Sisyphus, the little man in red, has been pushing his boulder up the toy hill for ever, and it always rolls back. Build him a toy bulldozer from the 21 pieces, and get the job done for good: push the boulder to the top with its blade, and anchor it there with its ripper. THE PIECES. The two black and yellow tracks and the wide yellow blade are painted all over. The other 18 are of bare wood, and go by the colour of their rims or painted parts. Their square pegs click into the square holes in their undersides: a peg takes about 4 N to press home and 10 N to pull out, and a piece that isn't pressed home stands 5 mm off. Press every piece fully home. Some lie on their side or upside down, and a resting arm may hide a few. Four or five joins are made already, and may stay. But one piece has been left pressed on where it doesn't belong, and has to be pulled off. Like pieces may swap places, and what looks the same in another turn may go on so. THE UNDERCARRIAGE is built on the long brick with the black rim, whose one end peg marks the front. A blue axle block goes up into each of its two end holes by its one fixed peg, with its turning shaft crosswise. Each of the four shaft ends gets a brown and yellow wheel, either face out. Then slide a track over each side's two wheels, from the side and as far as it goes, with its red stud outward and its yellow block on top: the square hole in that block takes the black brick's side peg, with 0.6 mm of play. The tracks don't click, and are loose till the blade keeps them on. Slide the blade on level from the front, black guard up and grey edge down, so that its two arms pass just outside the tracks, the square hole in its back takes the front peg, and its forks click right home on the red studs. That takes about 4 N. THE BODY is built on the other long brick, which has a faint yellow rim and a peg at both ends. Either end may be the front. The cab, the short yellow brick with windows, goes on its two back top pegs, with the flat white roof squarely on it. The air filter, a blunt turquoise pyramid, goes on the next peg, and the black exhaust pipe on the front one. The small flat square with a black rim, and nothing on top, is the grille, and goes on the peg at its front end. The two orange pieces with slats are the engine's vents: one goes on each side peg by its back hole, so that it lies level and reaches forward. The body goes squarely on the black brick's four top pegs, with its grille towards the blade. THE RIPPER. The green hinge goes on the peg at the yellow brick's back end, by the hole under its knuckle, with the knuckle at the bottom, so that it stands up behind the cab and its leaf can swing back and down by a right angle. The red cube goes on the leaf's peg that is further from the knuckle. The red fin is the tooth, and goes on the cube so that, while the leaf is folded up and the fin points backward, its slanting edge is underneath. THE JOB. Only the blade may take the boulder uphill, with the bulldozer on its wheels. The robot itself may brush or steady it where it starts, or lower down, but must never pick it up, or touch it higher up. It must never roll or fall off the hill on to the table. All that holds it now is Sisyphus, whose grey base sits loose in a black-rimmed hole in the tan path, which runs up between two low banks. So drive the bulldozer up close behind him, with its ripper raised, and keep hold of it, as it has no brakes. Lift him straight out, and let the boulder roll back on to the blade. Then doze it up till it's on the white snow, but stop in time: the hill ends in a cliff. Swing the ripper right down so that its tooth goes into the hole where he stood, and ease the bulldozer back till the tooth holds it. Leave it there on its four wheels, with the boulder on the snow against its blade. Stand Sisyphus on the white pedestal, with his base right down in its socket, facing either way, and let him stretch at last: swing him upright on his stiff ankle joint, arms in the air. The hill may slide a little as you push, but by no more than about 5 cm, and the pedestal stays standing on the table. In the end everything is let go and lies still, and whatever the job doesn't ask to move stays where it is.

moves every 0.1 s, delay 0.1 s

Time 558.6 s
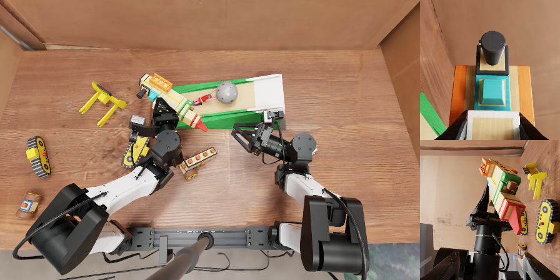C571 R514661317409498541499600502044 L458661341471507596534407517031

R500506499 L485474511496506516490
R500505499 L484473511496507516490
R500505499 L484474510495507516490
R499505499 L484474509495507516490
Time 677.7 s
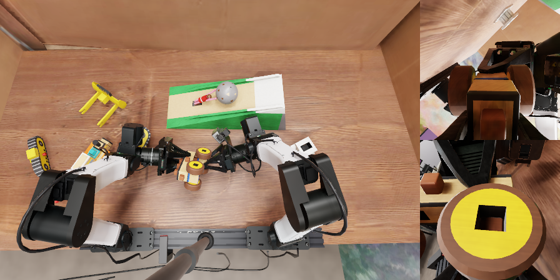C571 R492691298407533482513573567030 L482688301598519498515430570031

R498505503 L500498499
R498503502 L500498499
R498502500 L501498499
R498501500 L501498498
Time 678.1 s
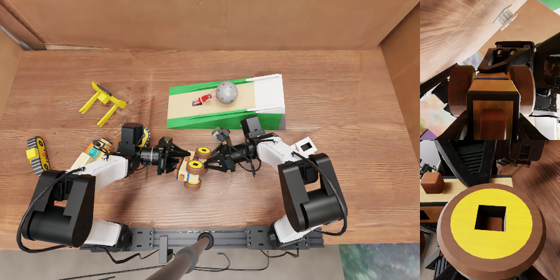C571 R492691298407533483513572568030 L482688301598519498515430570031

R498500501 L501499498
R498500501 L501499498
R498501502 L501499498
R498501502 L501498498
R498502501 L501498498
R498502502 L501498498
R498502501 L501499498
R498502501 L501498498
R498502501 L501498498
R498501501 L501498498
R498502501 L501498498
R498502501 L501498498
R498501501 L501498498
R498501501 L501498498
R498502501 L501498498
R498502501 L501499498
R498501501 L501498498
R498501501 L501498498
R501501500 L501498498
R503500499 L501498498
R503500500500501498490 L501498498
R503500503502501497490 L501498499
R502501504502501497490 L500499499
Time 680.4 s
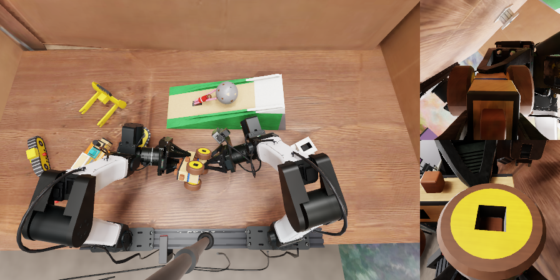C571 R492691298407533482513573567030 L482688301598519498515430570031

R501501504502501497490
R501501504502501497490
R501501504502501497490
R501501504502501497490
R501501504502501497490
R501501504501501497490
R500501503
R500501503
